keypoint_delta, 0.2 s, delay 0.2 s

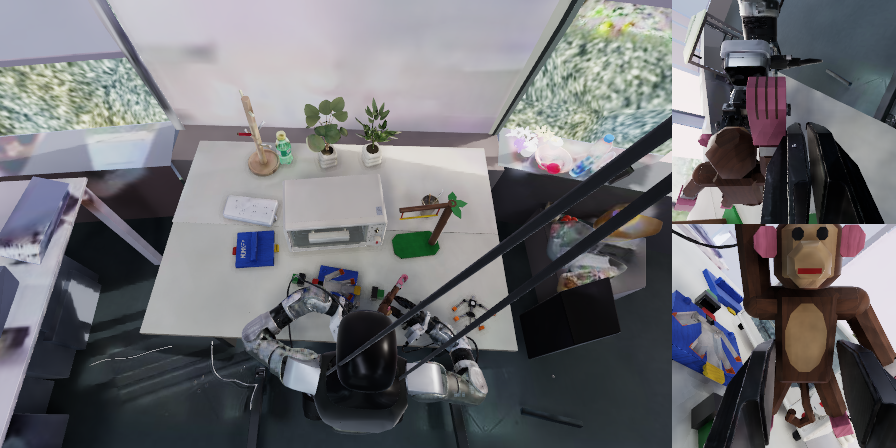R 150 1019 291, -85 -26 46, 46 -79 41, 32. L 81 1003 224, 88 38 -30, -48 78 -41, 0. Camera 1137, -1 88 47, 100 1 0

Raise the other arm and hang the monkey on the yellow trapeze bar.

R499498498513473508484523482 L500491537501499501500499501
